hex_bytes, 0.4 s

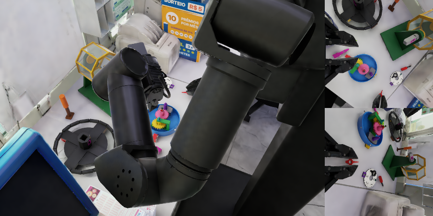R 116 813 774, -87 50 1, 1 0 100, 17. L -58 696 576, -12 94 32, 94 1 33, 30. Camera 847, 0 77 64, 100 0 0

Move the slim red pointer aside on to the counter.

7E680D807800800800FB4800800800800800800B3D
